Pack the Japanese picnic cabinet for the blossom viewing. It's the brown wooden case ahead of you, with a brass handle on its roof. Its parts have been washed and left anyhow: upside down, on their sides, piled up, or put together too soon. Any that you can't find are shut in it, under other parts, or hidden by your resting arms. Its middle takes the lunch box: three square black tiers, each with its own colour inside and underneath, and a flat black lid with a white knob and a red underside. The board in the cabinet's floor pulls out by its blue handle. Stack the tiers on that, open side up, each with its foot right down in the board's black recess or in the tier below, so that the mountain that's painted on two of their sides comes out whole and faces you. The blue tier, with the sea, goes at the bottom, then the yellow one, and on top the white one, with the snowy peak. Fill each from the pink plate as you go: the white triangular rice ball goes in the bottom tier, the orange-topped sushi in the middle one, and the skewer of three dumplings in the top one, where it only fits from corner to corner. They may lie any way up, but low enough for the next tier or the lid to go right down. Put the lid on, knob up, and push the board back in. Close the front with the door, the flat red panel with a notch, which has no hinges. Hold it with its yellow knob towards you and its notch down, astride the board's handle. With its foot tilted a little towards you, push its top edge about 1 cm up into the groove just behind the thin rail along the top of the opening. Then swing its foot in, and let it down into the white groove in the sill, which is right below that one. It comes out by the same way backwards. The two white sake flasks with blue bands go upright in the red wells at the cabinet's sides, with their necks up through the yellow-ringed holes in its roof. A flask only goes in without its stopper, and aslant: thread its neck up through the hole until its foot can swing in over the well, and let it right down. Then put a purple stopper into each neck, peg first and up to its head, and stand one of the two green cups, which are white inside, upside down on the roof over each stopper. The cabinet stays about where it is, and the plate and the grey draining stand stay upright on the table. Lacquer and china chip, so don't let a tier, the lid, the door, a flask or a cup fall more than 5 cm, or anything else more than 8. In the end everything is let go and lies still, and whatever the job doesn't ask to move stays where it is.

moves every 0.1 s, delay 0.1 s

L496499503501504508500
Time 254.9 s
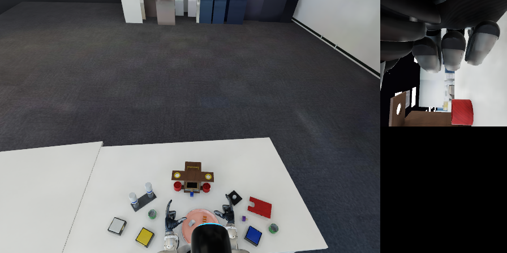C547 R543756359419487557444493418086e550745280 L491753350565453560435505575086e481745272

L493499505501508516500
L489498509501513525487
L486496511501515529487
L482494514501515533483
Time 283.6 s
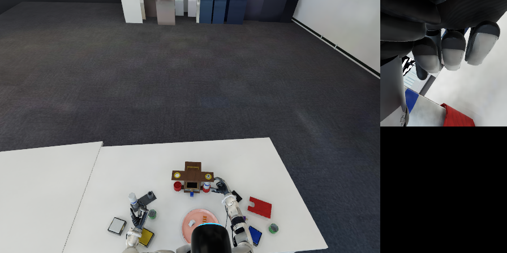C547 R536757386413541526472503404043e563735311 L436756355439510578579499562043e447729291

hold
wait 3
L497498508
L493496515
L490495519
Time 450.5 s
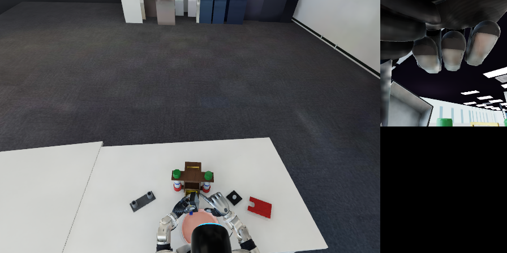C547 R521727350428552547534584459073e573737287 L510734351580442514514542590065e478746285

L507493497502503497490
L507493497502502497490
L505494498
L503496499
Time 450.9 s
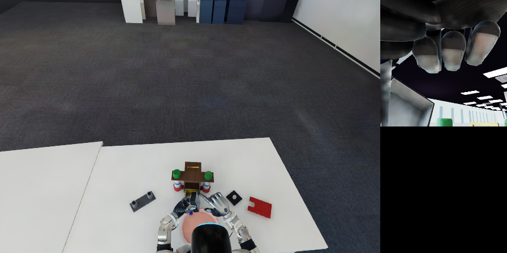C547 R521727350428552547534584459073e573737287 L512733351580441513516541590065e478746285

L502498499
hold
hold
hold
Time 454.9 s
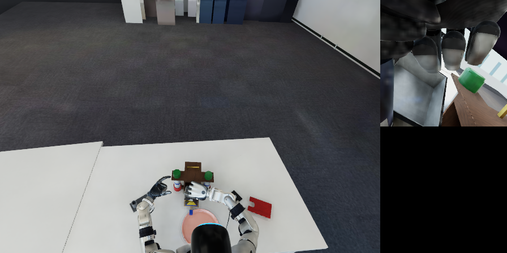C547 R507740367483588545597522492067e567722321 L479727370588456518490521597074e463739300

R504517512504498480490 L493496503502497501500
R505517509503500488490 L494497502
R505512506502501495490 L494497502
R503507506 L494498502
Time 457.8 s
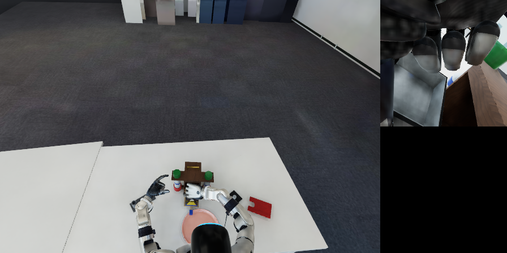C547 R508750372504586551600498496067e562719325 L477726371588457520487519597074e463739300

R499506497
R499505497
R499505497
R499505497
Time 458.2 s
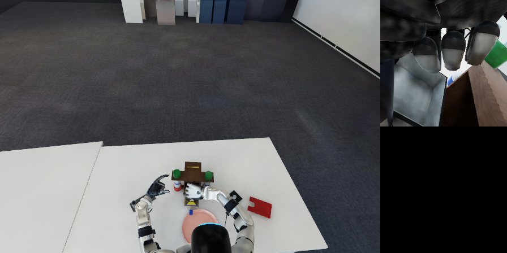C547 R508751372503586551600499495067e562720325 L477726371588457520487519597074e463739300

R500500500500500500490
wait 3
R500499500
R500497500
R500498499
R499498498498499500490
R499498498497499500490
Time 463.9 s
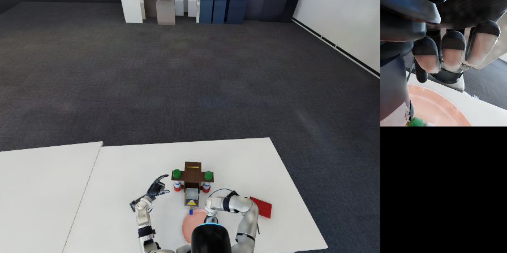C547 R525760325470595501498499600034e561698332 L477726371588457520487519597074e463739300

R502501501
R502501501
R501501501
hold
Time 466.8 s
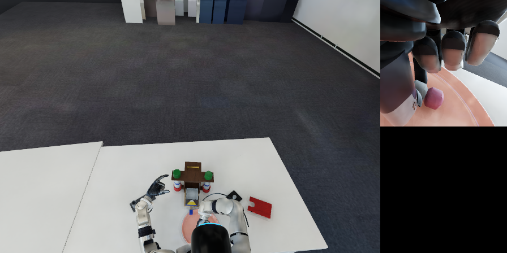C547 R517772325471596501500498600016e547705333 L477727371588457520487519597074e463739300

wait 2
R500495501 L488499500
R500490500 L477498500501500500500
R500483499 L471498500
R499477498 L472499500
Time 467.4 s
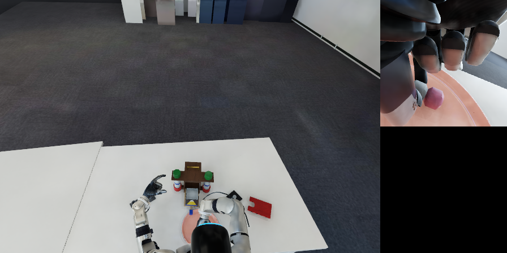C547 R518770326471596502500498600016e548702334 L473726371589458520487518597074e461738301

R493472504503508503490 L477500500500500499500
R487470509506516505490 L482499500
R482473515509525508490 L490499499
R480477519511529510490 L495499499
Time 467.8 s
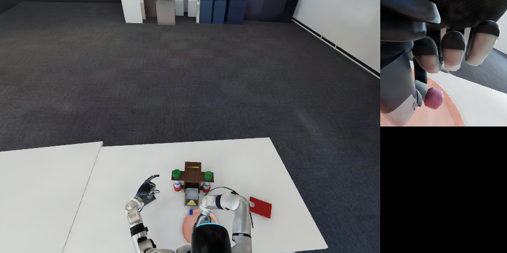C547 R516760329469594513514491599016e552694334 L465727370589458520487519597074e457735302

R480480522512532510490 L499498500
R482480525513533510490 L499498500
R484481525512534510490 L499498500
R487481525511534510490
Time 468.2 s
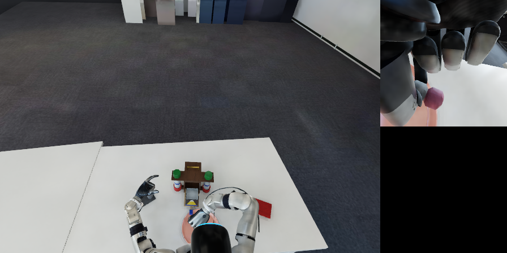C547 R511754338470587540553480583016e560689332 L465727370588458520487519597074e457735302

R489483523509534510490
R491485522508535511490
R493487520506532511490
R494487519505530511490
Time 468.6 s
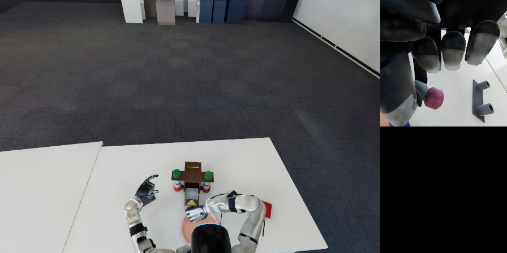C547 R509749347483578560584479551016e566689329 L465726370588457520487518597074e457735302

R495487519503528510490
R496488520502528510490
R497488520501527510490
R498487521500527510490
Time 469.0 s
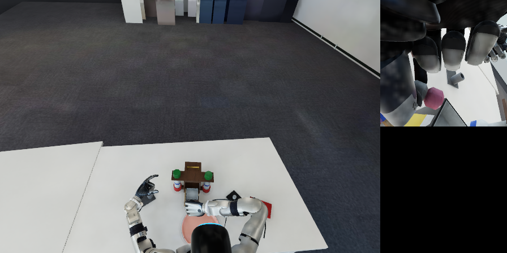C547 R508746353499575566598487517016e568692329 L465726370588457520487518597074e457735302

R498486521499526510490
R499487521498525510490
R500487521497525509490
R501487522496525509490
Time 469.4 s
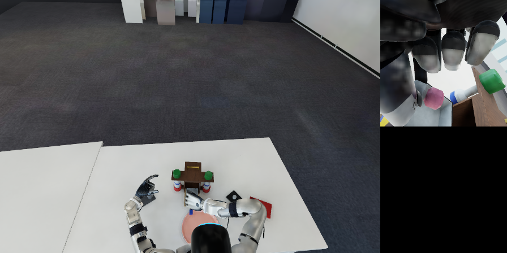C547 R509744360512578562599495486016e568695329 L465726370588457520487518597074e457735302

R501488521494526510490e495511503
R501489520492526510490e494511503
R500490518490526511490
R499490518488526511490
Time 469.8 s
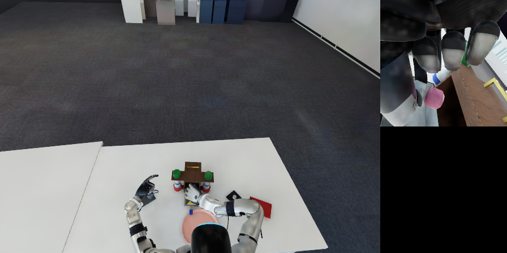C547 R510742366523585548590500456016e566698330 L465726370588457520487518597074e457735302

R499498514486525512490
R498503512485523512490
R498506508490516509490
R498506506495510506490
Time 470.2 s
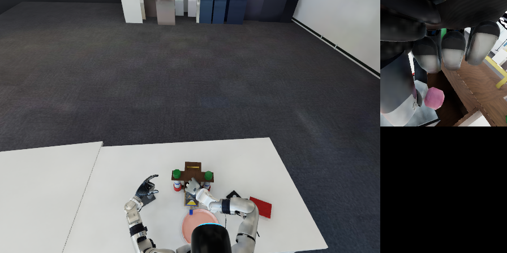C547 R510743370525594525574499432016e562701331 L465726370588457520487518597074e457735302

R498504504499504503490
R498502503500502502490
R497499502
R496498501
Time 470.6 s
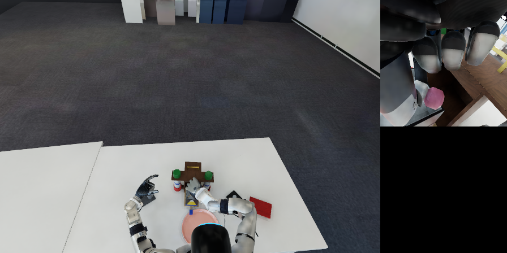C547 R510746370524595519569497428016e560703331 L465726370588457520487518597074e457735302

R497497502
R497496502
R497496502
R497496501
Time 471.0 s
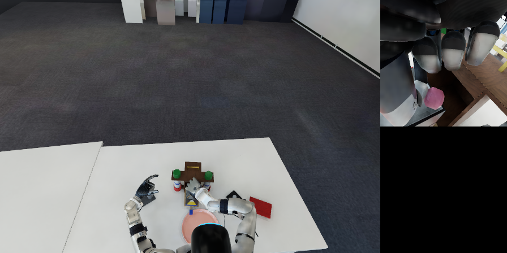C547 R510746371524595519569497428016e560703331 L465726370588457520487518597074e457735302

R498497501
R499498501
hold
hold
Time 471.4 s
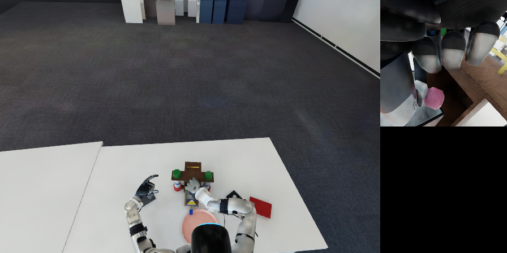C547 R510745371523595520569498428016e560703331 L465726370588457520487518597074e457735302

hold
hold
R500503500
R500506500
R500508500
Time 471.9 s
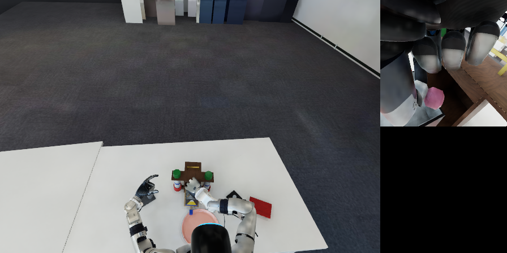C547 R509745371522595520569499428016e560704331 L465726370588457520487518597075e457735302

R501509501500499500490
R502508501
R501508500
R501508499
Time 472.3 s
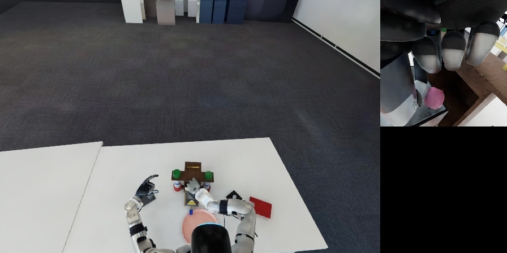C547 R509748371522595520569500428016e560706331 L465726370588457520487518597075e457735302

R501509499
R501509500
R501508500
R501505499
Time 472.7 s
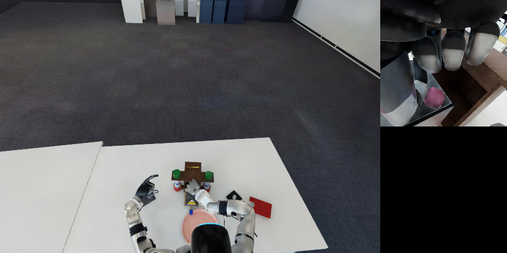C547 R509750371521596521570500428016e560707331 L465726370588457520487518597075e457735302

R501503499
R501502499
R501502500
R501502499
R501502499
hold
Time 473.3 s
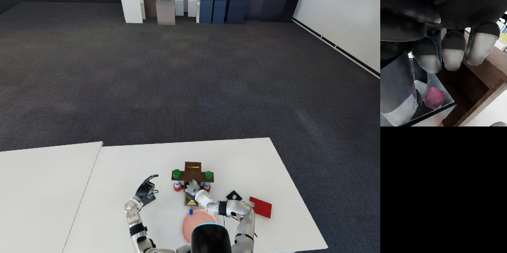C547 R509751371522595521570500428016e559707331 L465726370588457520487518597075e457735302

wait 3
R501500500500500500514
R500500501500500500508
R498495501
R496491500
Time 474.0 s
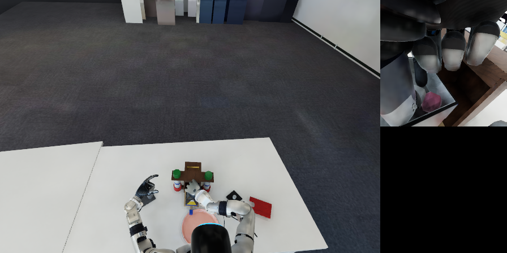C547 R509751371522595521570499428018e559707331 L465726370588457520487518597075e457735302

R493484499
R491480499
R490478499
R490478499
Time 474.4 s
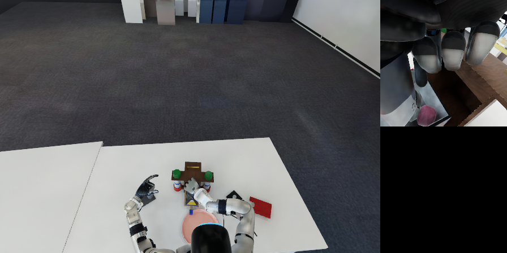C547 R508747371523595521570499428018e559705332 L465726370588457520487518597075e457735302

R494480498498501502500
R499481497497502503500
R511489495495504504505
R521496495494506504505
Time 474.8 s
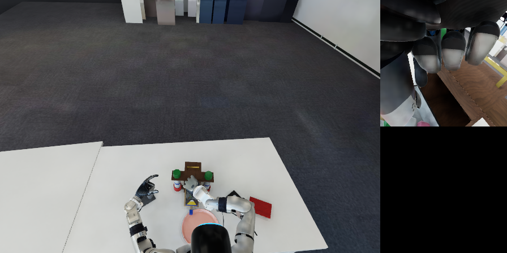C547 R508741371522596519568498427019e560702332 L465726370588457520487518597075e457735302

R533505493494508505508
R539510491494509505507
R541512491495509504509
R538511491496508503507
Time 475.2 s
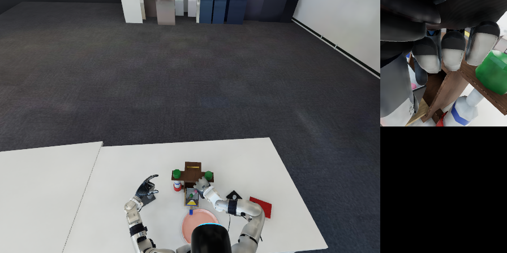C547 R522744369521597509559495419026e569702328 L465726370588457520487518597075e457735302

R539512495497509503505
R541513499498510503500
R542512506500510504500
R542511511501510504500
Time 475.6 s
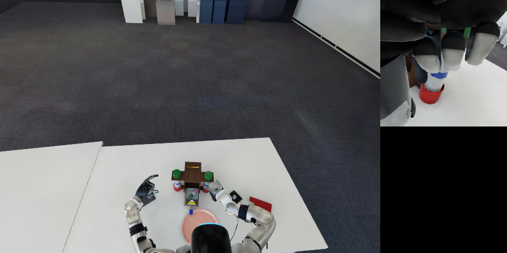C547 R538749368520598503548493413030e578703321 L465726370588457520487518597075e457735302

R545509515502510504500
R548509516502510505500
R549512514502510507500e509508486
R549516511502510508500e507510488
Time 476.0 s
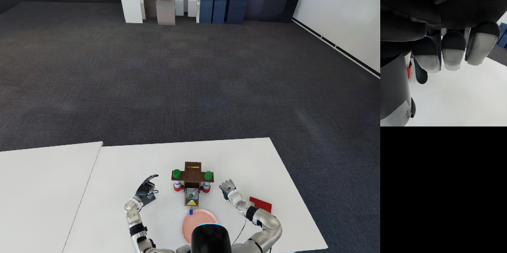C547 R555754373517599502537495407030e583704316 L465726370588457520487518597075e457735302

R537515508502508507500
R525513507502505505500
R513512503502503504500
R505511501501501503500
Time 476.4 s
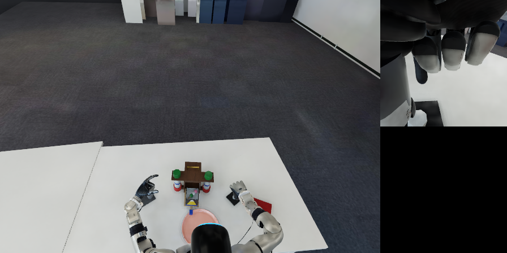C547 R567760375511599502530499404030e584707313 L465726370588457520487518597075e457735302

R502506501
R500502501
hold
hold
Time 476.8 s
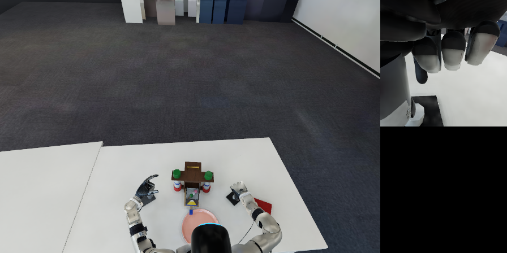C547 R568762375510599503529500404030e584709313 L465726370588457520487518597075e457735302

hold
hold
R500509500
R500518500
R501520500
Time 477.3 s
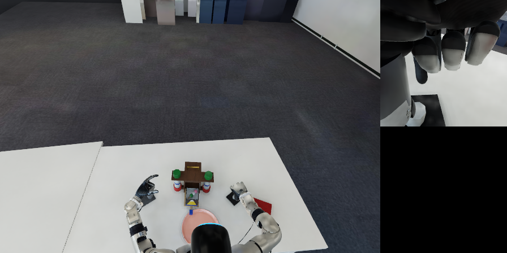C547 R568764375509600503529500404030e583710314 L465726370588457520487518597075e457735302

R502518500
R502513501
R501510500500501499500
R502506500
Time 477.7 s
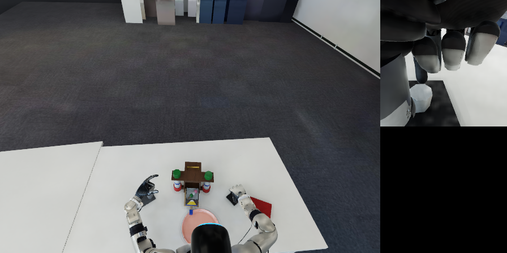C547 R568770375508600502528500404030e581713315 L465726370588457520487518597075e457735302

R501504500
R501502501501500499467
R500502500500499499467
R500501500500499499485
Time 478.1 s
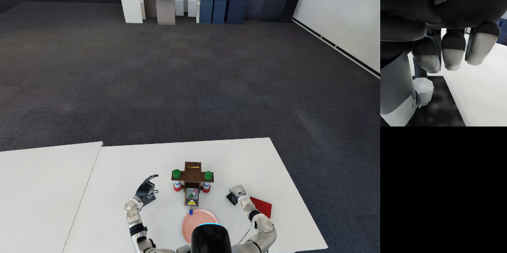C547 R568771375508600502528500404019e580714315 L465726370588457520487518597075e457735302

R500501499500499499485
R500501499500499499485
R500499499
R501498500
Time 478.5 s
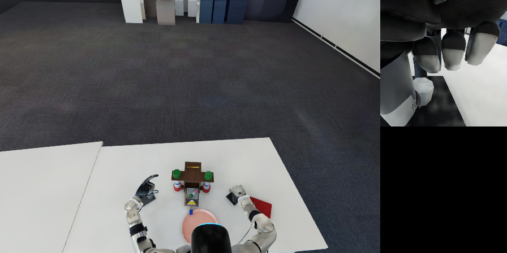C547 R568771376508600503528500404019e580714315 L465726370588457520487518597075e457735302

R501498500
R502498500
R501498500
R501498500
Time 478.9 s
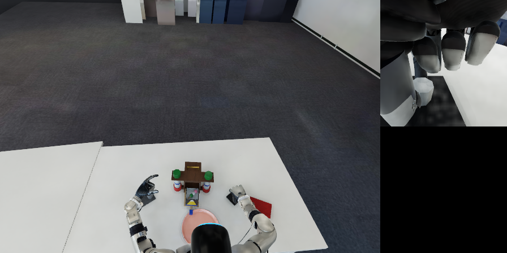C547 R568771375509600502528500404018e581714315 L465726370588457520487518597075e457735302

R501498501
R502498501
R502499501
hold
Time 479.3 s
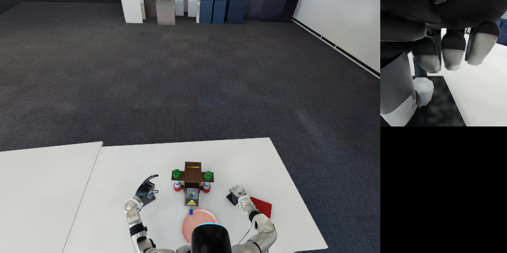C547 R568771375509600502528500404018e581714315 L465726370588457520487518597075e457735302

hold
R499494501
R499490500
R499483500
R498478500
R489471500499497503490
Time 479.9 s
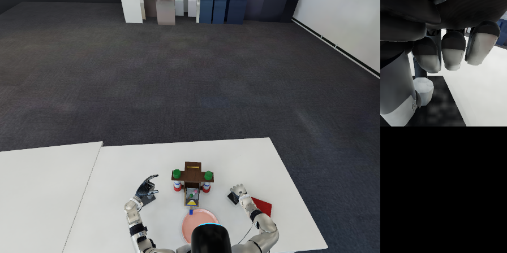C547 R569767375510599502528499404018e582711314 L465726370588457520487518597075e457735302

R480468499498494505490
R463468496496487507490
R451470492494482508490
R444473487494478507490
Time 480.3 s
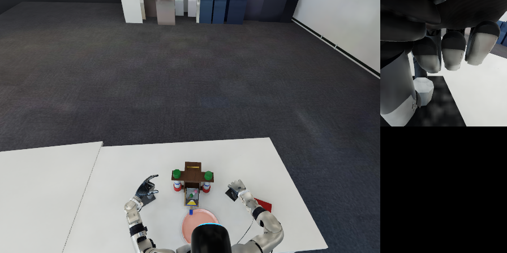C547 R562756375507600501538498407018e584705314 L465726370588457520487518597075e457735302

R443475485495476505490
R443477484498476504490
R443478484500477503490
R445479487503479503490
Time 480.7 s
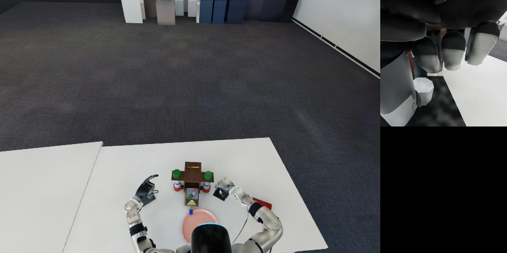C547 R543747370503600498562496421018e583702317 L465726370588457520487518597075e457735302

R447479491505481503490
R449480497506482501490e482505518
R449479502506482500490e477504521
R456483506505484499490
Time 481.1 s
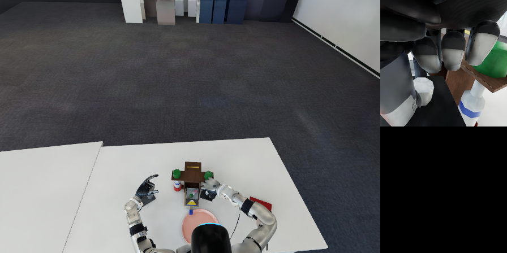C547 R524741366501600502579501439018e578702322 L465726370588457520487518597075e457735302

R463486508505487498490
R472496506503490497490
R477504504502491497490
R485509502500494498490
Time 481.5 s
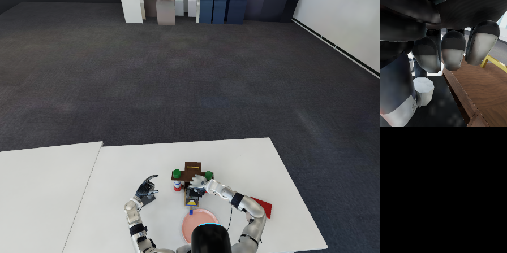C547 R511738368503600508588501453018e569702328 L465726370588457520487518597075e457735302

R490510502500496499490
R493508500
R495506500
R496503499
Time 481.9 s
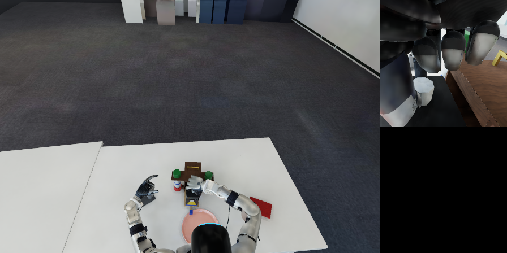C547 R509741369506599508590499456018e565703330 L465726370588457520487518597075e457735302

R496501499
R495499498
R495499498
R495499498
R495499498
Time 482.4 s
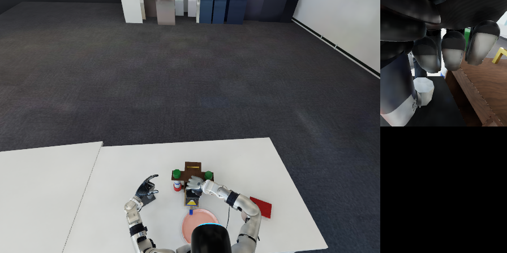C547 R509742369506599509590499456018e565703330 L465726370588457520487518597075e457735302

R497499499
R498498500
R498498500
hold
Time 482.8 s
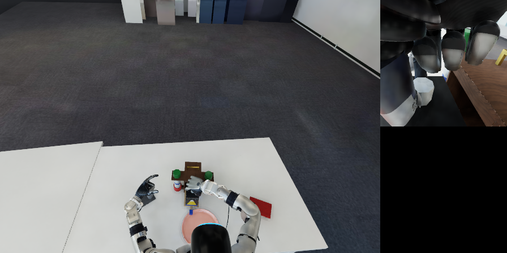C547 R508742369505600509590499457018e565704330 L465726370588457520487518597075e457735302

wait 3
R500502499
R499505498
R499506498501500501490
R499507498
R500507498
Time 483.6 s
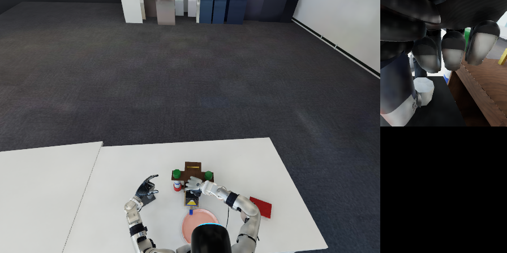C547 R507743368503600508590501457018e565704330 L465726370588457520487518597075e457735302

R501506500
R501505500
R501504500
R501505500
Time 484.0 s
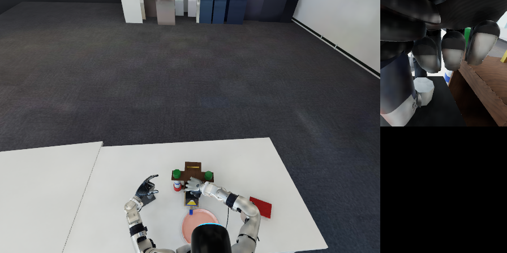C547 R507744368503600509590501457018e565705329 L465726370588457520487518597075e457735302

R501505499
R502505499
R502505499
R502504499
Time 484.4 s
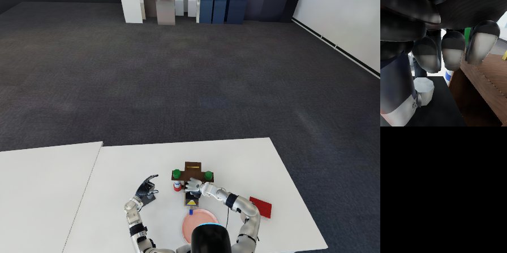C547 R507745368503600509590501457018e565706329 L465726370588457520487518597075e457735302

R502503500
R502502500
R502502500
R502502500
R502502500
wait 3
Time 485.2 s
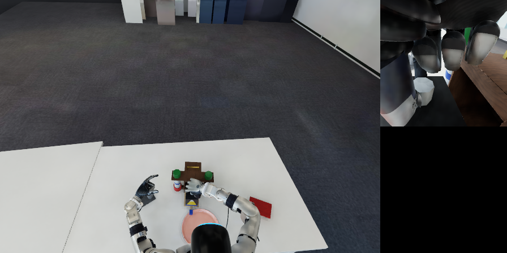C547 R507746368503600509590501457018e565706329 L465726370588457520487518597075e457735302

R500500500500501500517
R500500500500500500517
R498495497500500500510
R497489495
R494481490
